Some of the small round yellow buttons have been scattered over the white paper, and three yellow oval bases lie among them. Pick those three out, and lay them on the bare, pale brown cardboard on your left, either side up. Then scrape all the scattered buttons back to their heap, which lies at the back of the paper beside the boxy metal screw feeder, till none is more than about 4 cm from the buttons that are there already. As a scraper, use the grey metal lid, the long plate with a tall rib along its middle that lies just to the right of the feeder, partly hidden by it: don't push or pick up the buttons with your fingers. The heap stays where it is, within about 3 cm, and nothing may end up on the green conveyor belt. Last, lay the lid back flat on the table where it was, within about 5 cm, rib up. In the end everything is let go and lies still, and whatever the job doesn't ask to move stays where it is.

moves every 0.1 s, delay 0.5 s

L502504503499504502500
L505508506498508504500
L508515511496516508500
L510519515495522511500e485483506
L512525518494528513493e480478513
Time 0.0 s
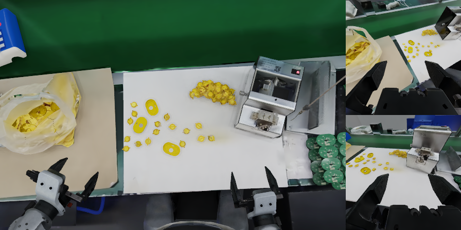C578 R538690254484532593599501517082e553654170 L436668255532558575593497463082e436664190

L516527519494531513493
L517528520494533513493
L515529519493533515500
L514531518492533516494
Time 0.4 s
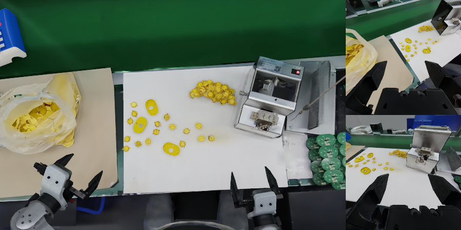C578 R538690254484532593599501517082e553654170 L439671257538562568587500451082e434662192

L513532516491532516500
L513533515491532516495e497484549
L511534514491532516500e505492550
L511535514490531516495
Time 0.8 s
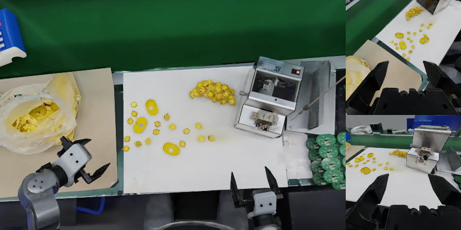C578 R538690254484532593599501517082e553654170 L444680264549574546562508422074e427655200

L511536515490530516500
L513531520492523513500
L513525526495516511500
L510516523497508507500e523497534
